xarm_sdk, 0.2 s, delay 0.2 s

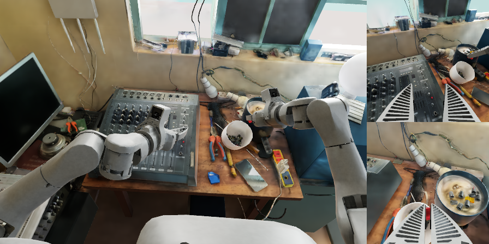R 673 -235 185, 63 18 -76, 26 -97 -1, 10. L 520 71 280, 76 -31 -57, -38 -92 -1, 69. Camera 1 36 888, 66 1 -75, 5 -100 3
right.set_servo_cartesian([672.8, -235.2, 185.4, -179.1, -40.6, 14.3])
right.set_gripper_position(69)
left.set_servo_cartesian([519.6, 71.0, 279.8, -179.2, -55.0, -23.0])
left.set_gripper_position(487)

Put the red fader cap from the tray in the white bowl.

right.set_servo_cartesian([648.5, -208.3, 137.7, -179.9, -39.5, 14.4])
right.set_gripper_position(0)
left.set_servo_cartesian([519.5, 71.0, 279.7, -179.1, -55.1, -23.0])
left.set_gripper_position(496)
